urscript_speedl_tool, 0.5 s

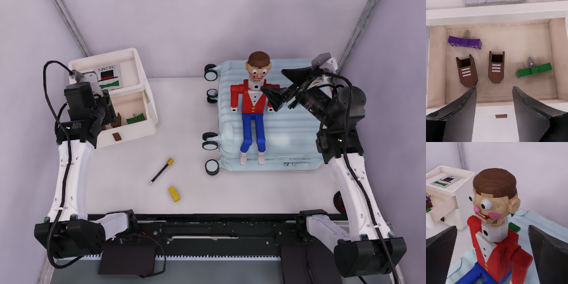R 153 520 510, -67 -20 71, 73 0 68, 84. L -389 669 530, -24 52 82, 97 4 26, 40. Camera 971, -3 85 52, 100 4 0

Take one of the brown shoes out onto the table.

speedl(in_tool([0.000, 0.000, 0.000, 0.00, 0.00, 0.00]), a=5) # right
rq_move(0) # right
speedl(in_tool([-0.024, -0.007, 0.128, -0.05, -0.30, -0.02]), a=5) # left
rq_move(136) # left
